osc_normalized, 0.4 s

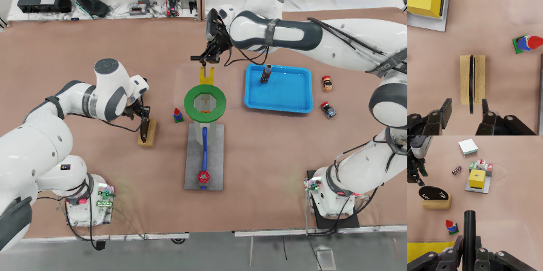R 444 6 323, 1 60 -80, 100 -6 -3, 17. L 263 287 181, 0 0 -100, -11 -99 0, 41. Camera -194 11 1120, 37 1 -93, -3 -100 -2

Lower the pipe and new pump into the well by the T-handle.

[-0.019, 0.004, -0.002, 0.002, 0.000, -0.004, 1.00, -0.001, 0.009, -0.004, 0.000, 0.000, 0.000, 0.04]
